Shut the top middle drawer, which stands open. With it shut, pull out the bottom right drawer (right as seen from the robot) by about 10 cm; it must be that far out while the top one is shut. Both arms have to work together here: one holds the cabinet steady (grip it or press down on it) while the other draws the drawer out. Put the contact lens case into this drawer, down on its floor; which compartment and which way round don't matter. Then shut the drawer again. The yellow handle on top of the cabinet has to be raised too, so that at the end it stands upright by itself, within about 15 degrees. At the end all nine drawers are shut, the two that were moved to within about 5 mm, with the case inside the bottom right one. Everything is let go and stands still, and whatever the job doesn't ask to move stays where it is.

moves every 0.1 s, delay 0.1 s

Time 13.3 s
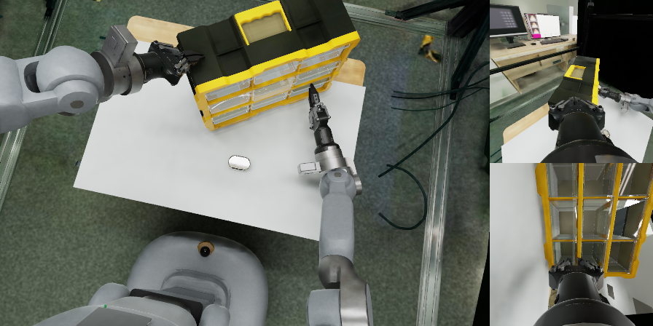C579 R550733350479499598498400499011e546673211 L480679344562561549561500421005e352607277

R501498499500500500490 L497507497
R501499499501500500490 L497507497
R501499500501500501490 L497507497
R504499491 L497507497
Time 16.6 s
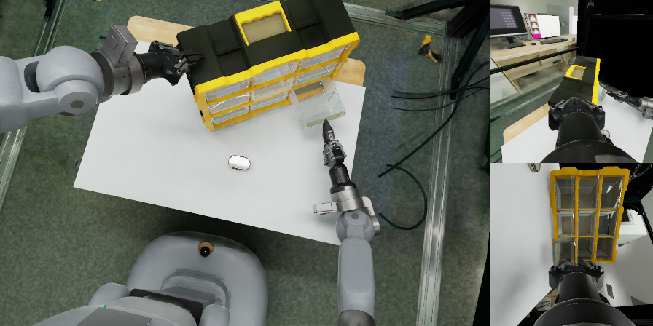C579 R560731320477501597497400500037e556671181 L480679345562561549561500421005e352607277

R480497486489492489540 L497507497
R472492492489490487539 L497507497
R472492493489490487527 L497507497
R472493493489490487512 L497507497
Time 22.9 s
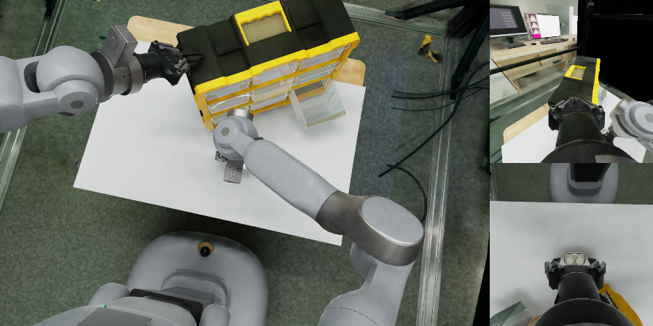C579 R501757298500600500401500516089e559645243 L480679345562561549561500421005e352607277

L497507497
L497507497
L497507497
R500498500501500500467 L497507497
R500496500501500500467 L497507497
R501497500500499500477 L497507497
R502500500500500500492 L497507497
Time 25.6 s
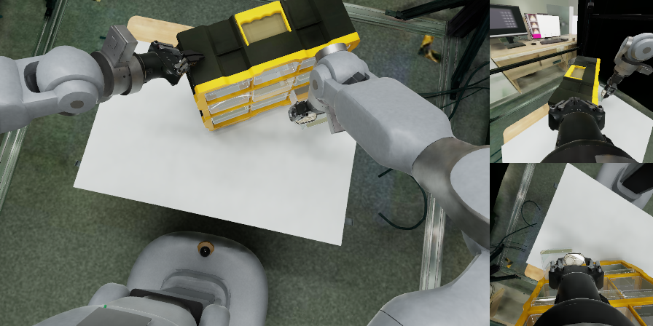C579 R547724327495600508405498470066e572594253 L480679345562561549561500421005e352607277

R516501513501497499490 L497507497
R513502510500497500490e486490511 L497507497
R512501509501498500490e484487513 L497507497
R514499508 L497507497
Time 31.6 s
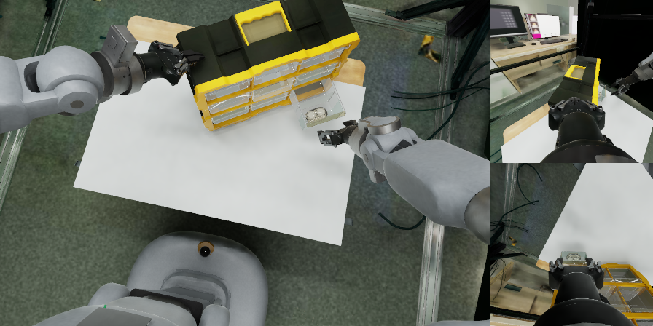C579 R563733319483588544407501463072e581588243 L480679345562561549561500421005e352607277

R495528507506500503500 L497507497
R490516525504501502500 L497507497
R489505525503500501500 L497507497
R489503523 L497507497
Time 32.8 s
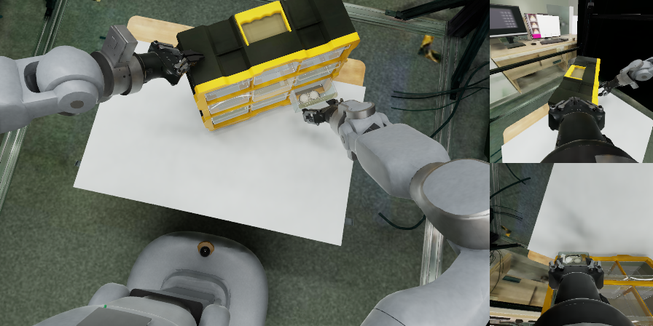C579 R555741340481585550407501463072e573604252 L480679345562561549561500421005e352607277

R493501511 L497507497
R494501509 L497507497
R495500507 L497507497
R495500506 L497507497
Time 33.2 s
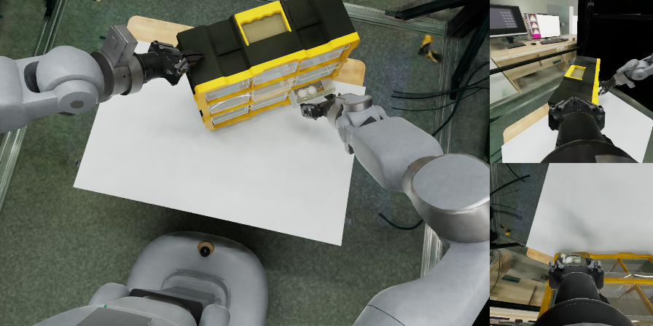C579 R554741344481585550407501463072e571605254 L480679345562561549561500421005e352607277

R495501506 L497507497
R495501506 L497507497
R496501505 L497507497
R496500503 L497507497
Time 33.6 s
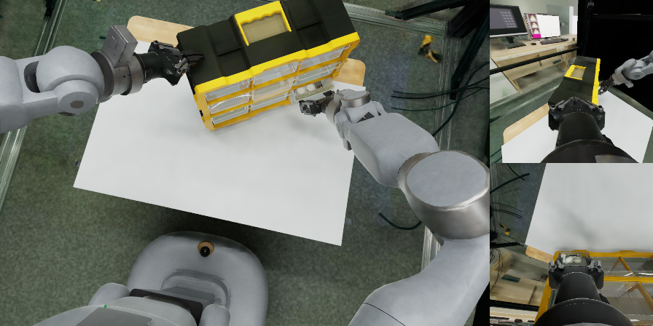C579 R553741346481585550407501463072e569606255 L480679345562561549561500421005e352607277

R497500501 L497507497
R497501500 L497507497
R497501499 L497507497
R497501500 L497507497
R498501500 L497507497
R498500499 L497507497
L497507497
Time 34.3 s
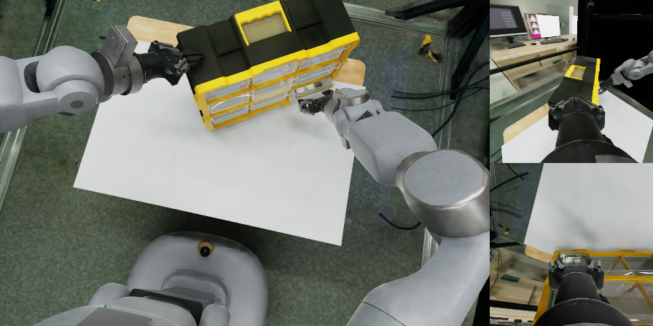C579 R552741347481585550407501463072e569606255 L480679345562561549561500421005e352607277

L497507497
L497507497
L497507497
R499500505 L497507497
R498500508 L497507497
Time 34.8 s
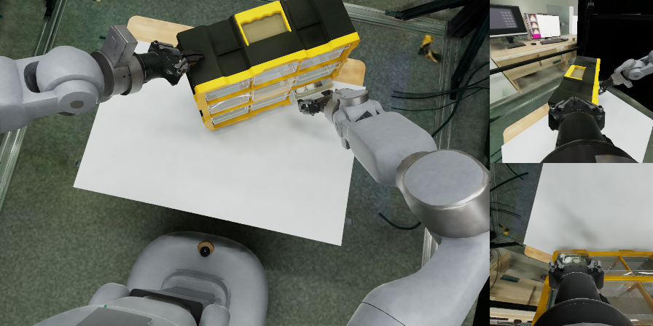C579 R552741347481585550407501463072e569607255 L480679345562561549561500421005e352607277

R497500509 L497507497
R497500507 L497507497
R497500507 L497507497
R497501506 L497507497
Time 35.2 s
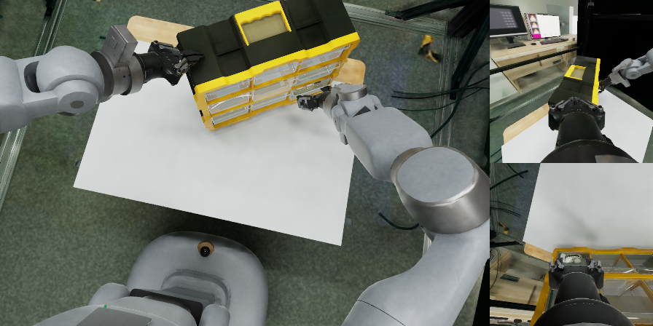C579 R551741350481585550407501463072e567608256 L480679345562561549561500421005e352607277

R497501506 L497507497
R497501505 L497507497
R498500503 L497507497
L497507497
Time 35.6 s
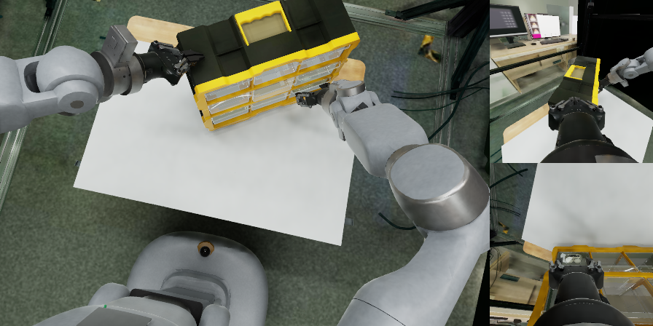C579 R550742352481585550407501463072e566608257 L480679345562561549561500421005e352607277

L497507497
L497507497
L497507497
L497507497
L497507497
L497507497
R504495487500500501471 L497507497
R508490473500500501471 L497507497
R510493476500500500480 L497507497
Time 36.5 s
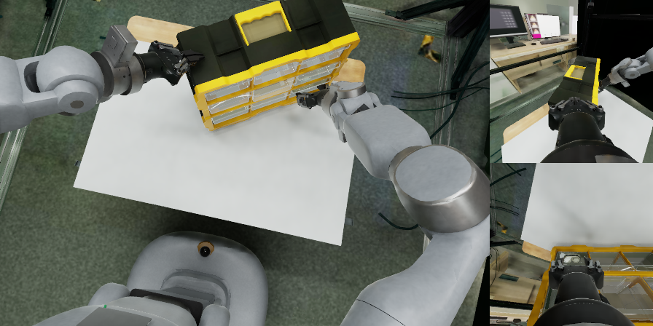C579 R551739348480584550407500463048e569605255 L480679345562561549561500421005e352607277

R508480478498506501495 L497507497
R507463477496513503500 L497507497
R506450483496516505500 L497507497
R501449489496517506500 L497507497
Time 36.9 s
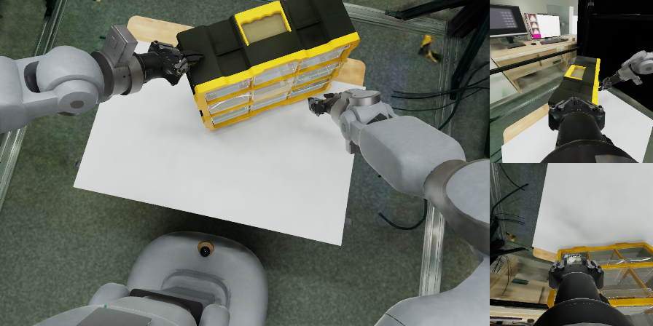C579 R555726340486586550402496479044e578594247 L480679345562561549561500421005e352607277

R498449492495517506500e520475473 L497507497
R499449492495517506500e519479472 L497507497
R500448493497517506500 L497507497
R500449493496517505500 L497507497
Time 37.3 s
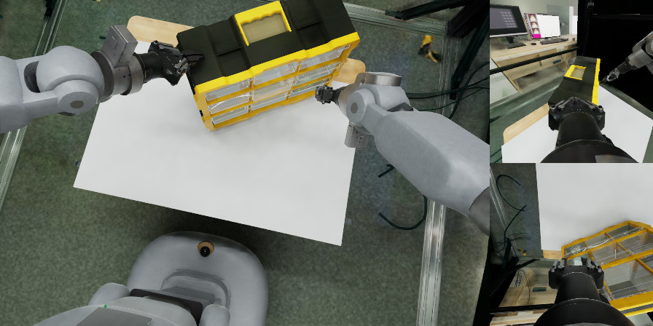C579 R556705337491588547401487506044e585583238 L480679345562561549561500421005e352607277

R500450493496517505500 L497507497
R501448494496516505500e510487479 L497507497
R500451494496516505500e508490482 L497507497
R498452498497517505500 L497507497
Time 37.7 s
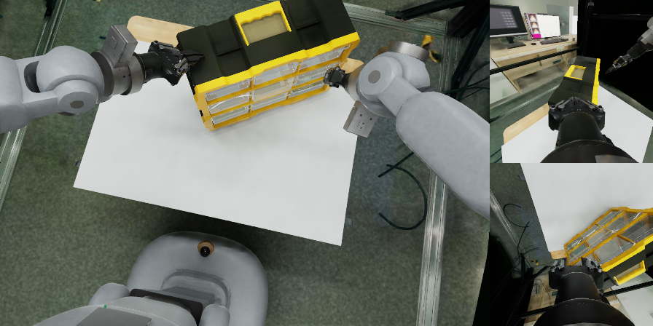C579 R557685334496591542408481533044e587576232 L480679345562561549561500421005e352607277

R491458504497517505500 L497507497
R487462510496517505500 L497507497
R481473515496515504500 L497507497
R479480521498514503500e484500524 L497507497
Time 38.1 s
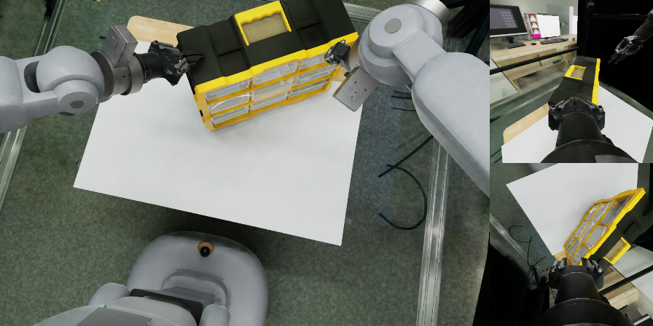C579 R551670337499593537421476557044e584571234 L480679345562561549561500421005e352607277

R480488518498511502500e486505522 L497507497
R478495518497510503500 L497507497
R476498521497510503500 L497507497
R474498523498509502500 L497507497
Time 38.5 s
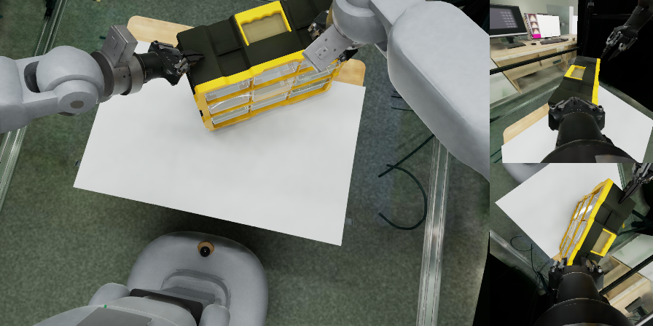C579 R540666346500594534432475569044e577572243 L480679345562561549561500421005e352607277

R484499515498506501500 L497507497
R485502515498507501500 L497507497
R481504520498510502500 L497507497
R473504522497510503500e473516527 L497507497
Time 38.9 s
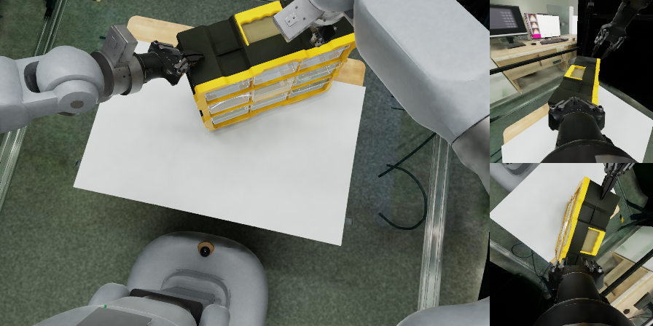C579 R531666353501595531442475577044e568573253 L480679345562561549561500421005e352607277

R484503515498507502500e483514517 L497507497
R484506516498507502500 L497507497
R482508518497509502500 L497507497
R478508519498508502500 L497507497
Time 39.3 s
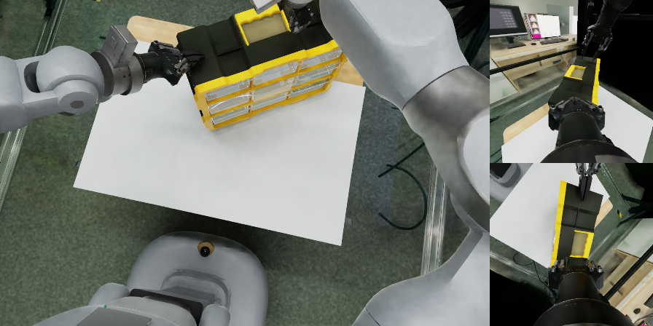C579 R522667361501596528452476584044e558578261 L480679345562561549561500421005e352607277

R485507516498507502500 L497507497
R490506512498506501500 L497507497
R492505510499506501500 L497507497
R492505508499505501500 L497507497
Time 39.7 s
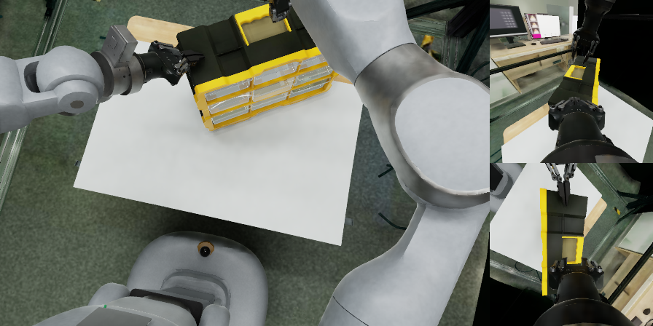C579 R515669366501597526460477589044e548582267 L480679345562561549561500421005e352607277

R495505506499503500500 L497507497
R496504505499502500500 L497507497
R497503504499502500500 L497507497
R498503503499502500500 L497507497
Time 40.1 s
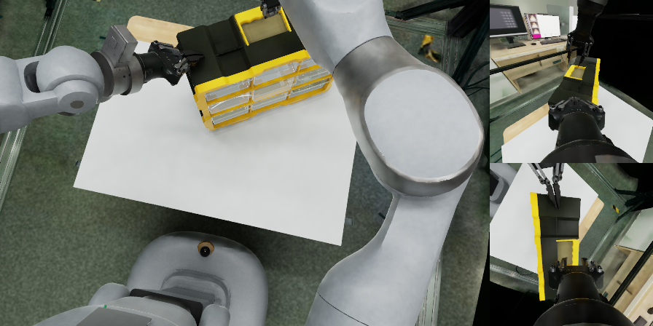C579 R513670369501597525463477590044e543584270 L480679345562561549561500421005e352607277

R498504503499502501500e495509503 L497507497
R498504503499502501500e495509503 L497507497
R498503502 L497507497
L497507497
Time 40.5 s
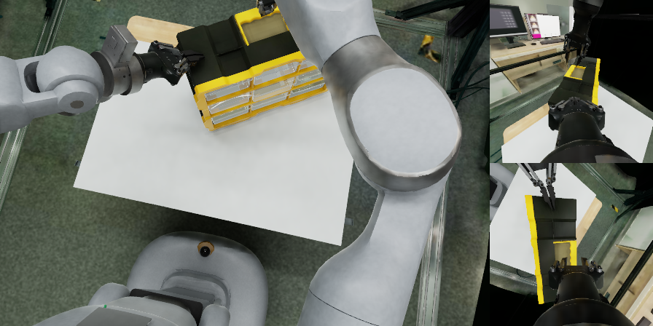C579 R511671370501597524466477591044e541586271 L480679345562561549561500421005e352607277

R501502499 L497507497
R502502499 L497507497
R502502499 L497507497
R502502498 L497507497
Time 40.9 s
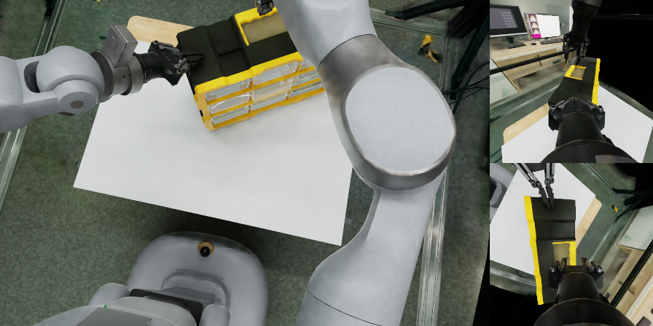C579 R511671371501597524466477591044e540586271 L480679345562561549561500421005e352607277

R503502498 L497507497
R502501499 L497507497
R502501499 L497507497
L497507497
L497507497
L497507497
L497507497
R501509501 L497507497
R501515503500500499500 L497507497
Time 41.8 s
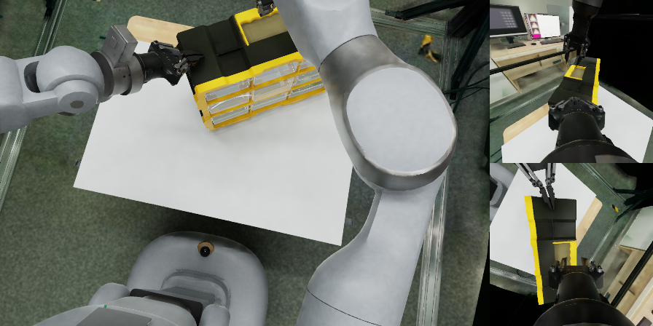C579 R511672370501597524466478591044e540587271 L480679345562561549561500421005e352607277

R500515502 L497507497
R498511502 L497507497
R500510502 L497507497
R500509501500500499500 L497507497
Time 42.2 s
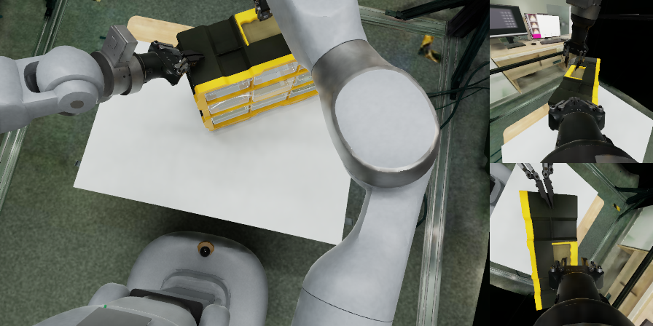C579 R511678371502597524466478591044e539590272 L480679345562561549561500421005e352607277

R500507500 L497507497
R499506501 L497507497
R500506501 L497507497
R500506501 L497507497
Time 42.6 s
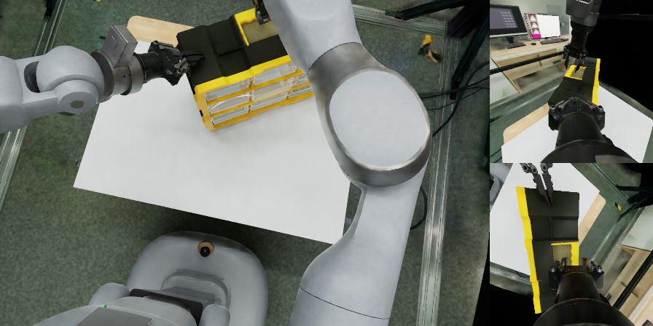C579 R511680371502597524465478591044e538591272 L480679345562561549561500421005e352607277

R499507500 L497507497
R499507499 L497507497
R499506498e502507500 L497507497
R499506498 L497507497
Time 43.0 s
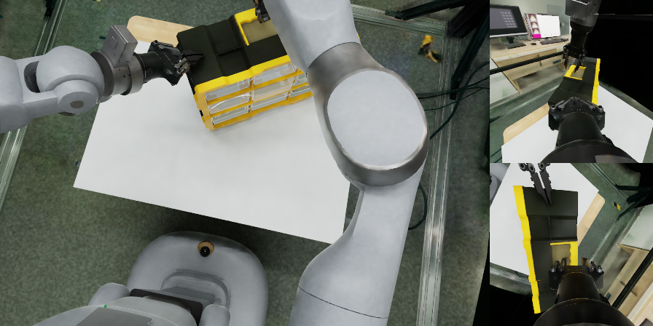C579 R512680372503597525465478591044e538592272 L480679345562561549561500421005e352607277

R498507497 L497507497
R499506497 L497507497
R499506497 L497507497
R499506497 L497507497
R499506497 L497507497
R500504498499500500475 L497507497
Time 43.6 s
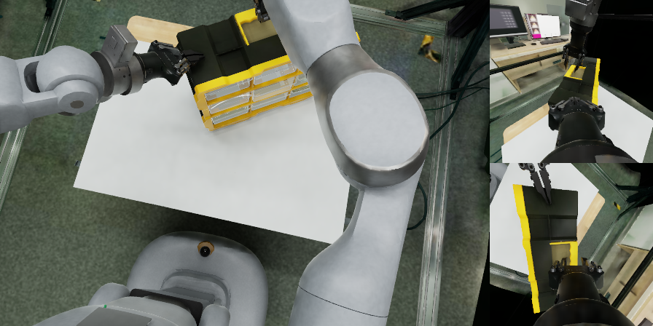C579 R512680372503597525465478591044e538592272 L480679345562561549561500421005e352607277

R502501499499500500475 L497507497
R501502499500500500483 L497507497
R500502499500500500493 L497507497
R500499499504500502493 L497507497
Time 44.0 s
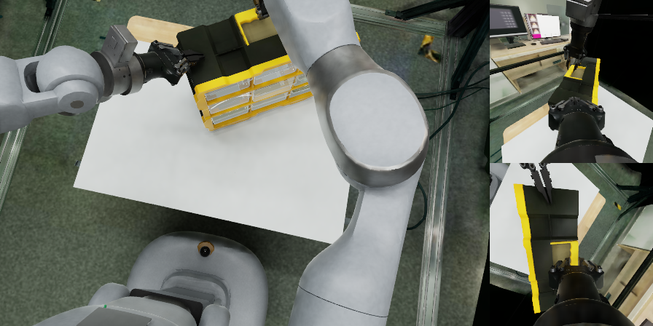C579 R512680372503597524465478591027e541592271 L480679345562561549561500421005e352607277

R500496500508500503493 L497507497
R500491498513499505490 L497507497
R500488498516499506490 L497507497
R500487496517499507490e550506473 L497507497
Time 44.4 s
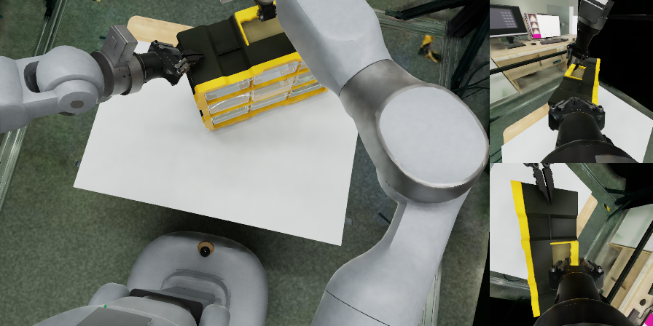C579 R512678372496591541467460586028e554591265 L480679345562561549561500421005e352607277

R500487495517500506490e545511472 L497507497
R501487494517500507490 L497507497
R501487493517500507490 L497507497
R502488492517500507490 L497507497
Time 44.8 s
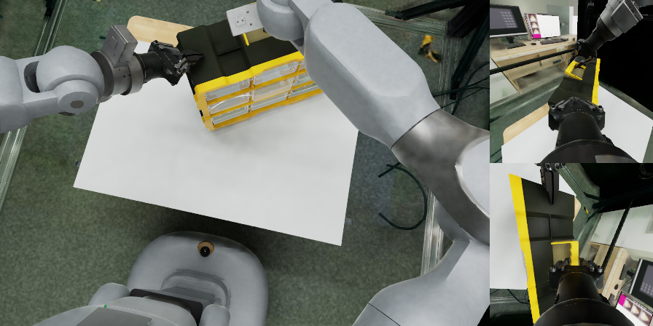C579 R512673371488576563471436572028e571596254 L480679345562561549561500421005e352607277

R502488491516500507490 L497507497
R503489490516500507490 L497507497
R503490490517500507490 L497507497
R503491489517501507490 L497507497
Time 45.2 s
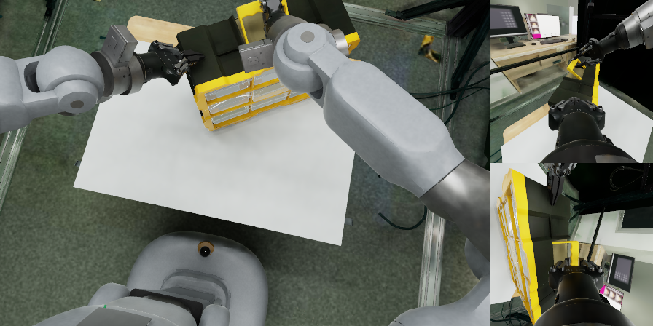C579 R513669368481556581478418552027e582603242 L480679345562561549561500421005e352607277

R504492489516501507490 L497507497
R504494489516500507490e513529472 L497507497
R504495488516500507490e510530473 L497507497
R505496488516501507490 L497507497
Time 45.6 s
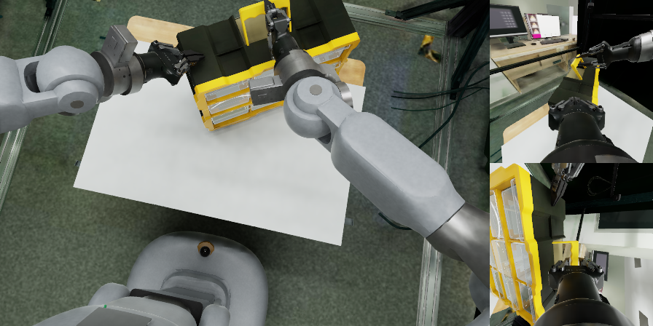C579 R515665364477532592487405529027e587612232 L480679345562561549561500421005e352607277

R505497488515501506490 L497507497
R503499492509500504490 L497507497
R503501494507500503504 L497507497
R503500494509500504500 L497507497
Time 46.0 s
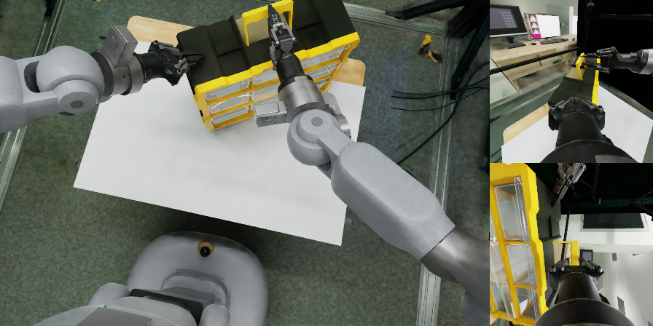C579 R516664360476514596494401512027e589620225 L480679345562561549561500421005e352607277

R503501493509500504490 L497507497
R502501495506500503490 L497507497
R502501495506500503504e497516492 L497507497
R503501495508500503500e496519492 L497507497
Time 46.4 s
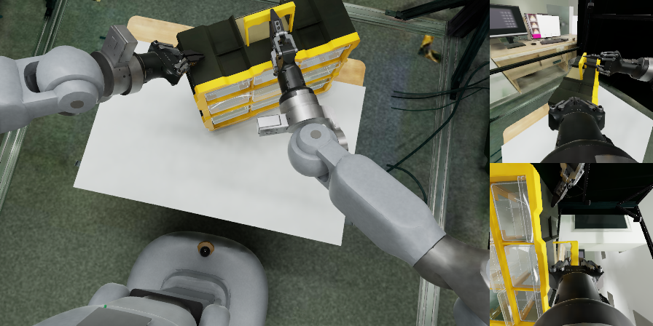C579 R517663358475501597498400500027e588625223 L480679345562561549561500421005e352607277

R503502495507501503500 L497507497
R501502498503501502500 L497507497
L497507497
L497507497
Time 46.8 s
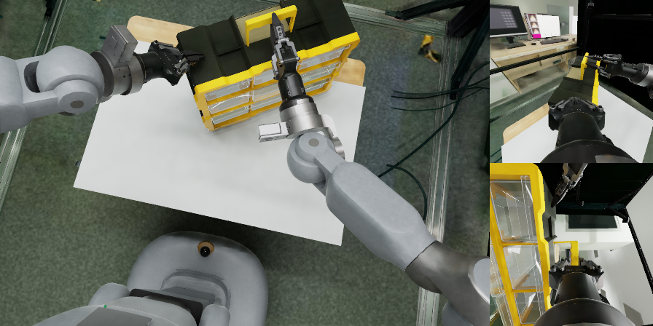C579 R517663357476493597501400494027e587629221 L480679345562561549561500421005e352607277

L497507497
L497507497
L497507497
L497507497
L497507497
R500501500500500500534 L497506497499501501540
R501501499500500500534 L497506497499501501540
R505501486500500500524 L496493500500499501534
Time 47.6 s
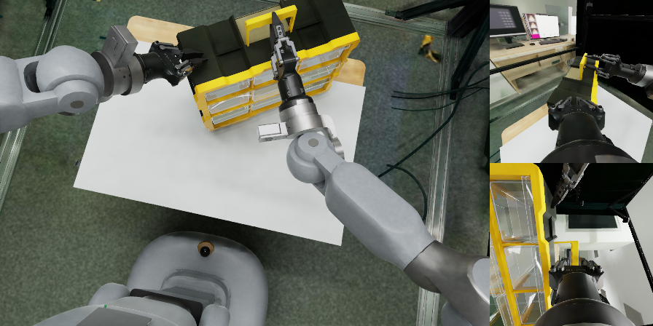C579 R517664357476494597501400494053e588628219 L480678344563561548560500420035e351607276

R508500473500500500507 L496480502500499501516
R508496469 L492469497501500499506
R505489473 L491463493
R504486478e508495478 L490470489
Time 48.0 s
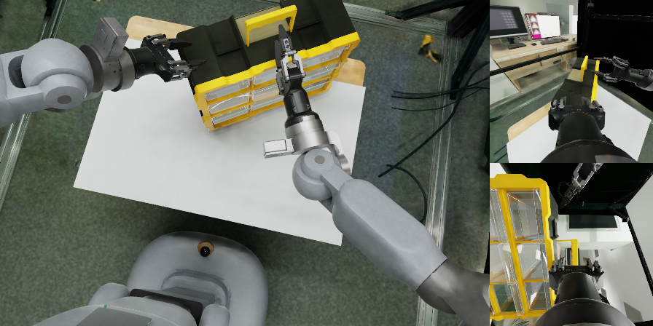C579 R521662346476494597501400494058e592626212 L475671343561562548561501421050e348603274

R502491485e505499483 L496478492e492483494
R504478485 L492476490e489481491
R505463482 L485472486
R503469489 L491479490
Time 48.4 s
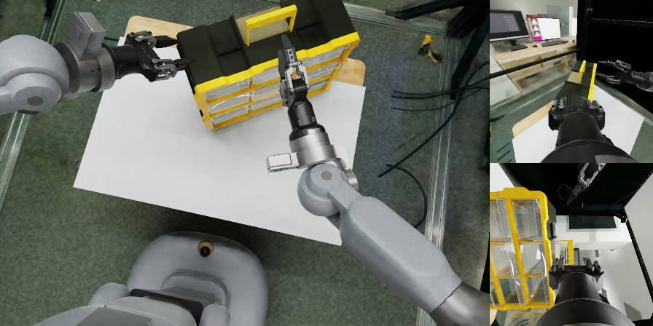C579 R523656339476495597501400495058e594623206 L470662339561562548561501421050e343599270

R499486497 L501489496
R500497500 L503496498
R501498500 L502496499
R500498500 L502496499
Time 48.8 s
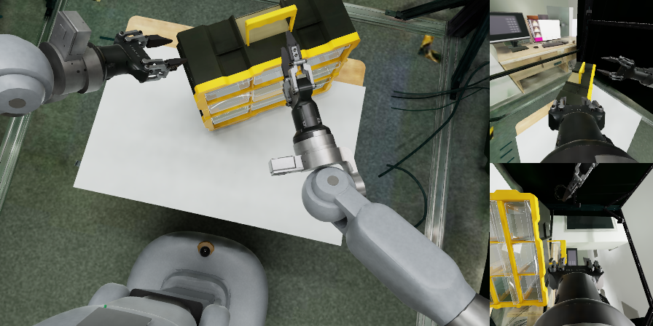C579 R522653338476494597501400494058e596621203 L470660338562562548561501421050e341598268

R500498500 L502496499
L502498500
hold
hold
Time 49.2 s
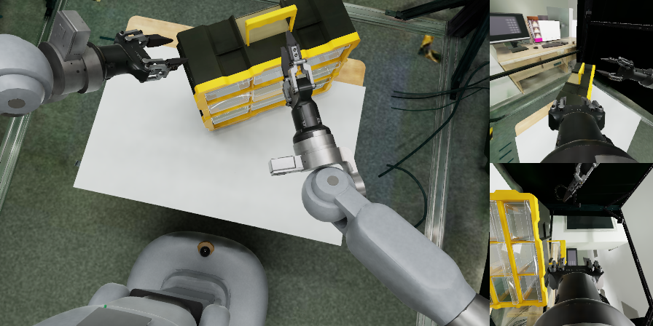C579 R522652338476494597501400494058e596621203 L470660338562561548561501421050e341597268

hold
hold
hold
hold
